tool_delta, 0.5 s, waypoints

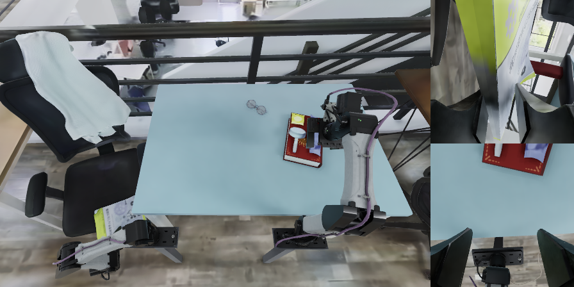R 376 697 447, 3 88 47, 100 0 -7, 82. L -531 1278 274, -34 29 89, -12 -96 27, 30. Camera 974, -1 84 55, 100 1 0

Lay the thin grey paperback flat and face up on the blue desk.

R501500502500500500501 L502509498499500501470
